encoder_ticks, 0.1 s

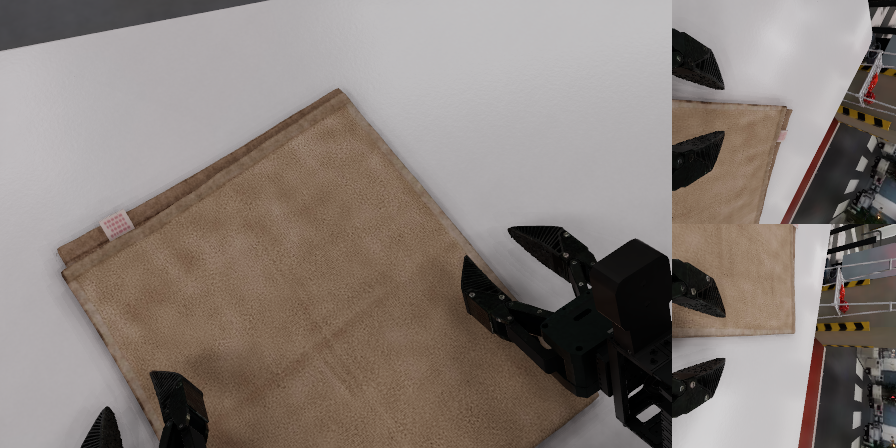R joints 16 -23 12 -115 -16 25 2, 457 -168 35, 83 31 -46, 35 -94 0, 48. L joints 24 20 -23 -121 42 5 46, 392 165 38, 83 11 -54, 34 -88 34, 48. Camera 153 44 837, 41 -9 -91, -22 -98 0
2233,1786,2180,742,1867,2333,2071,48,2319,2277,1781,677,2529,2109,2569,48

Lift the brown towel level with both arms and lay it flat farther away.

2226,1792,2184,748,1869,2336,2066,47,2298,2299,1777,686,2554,2107,2567,47
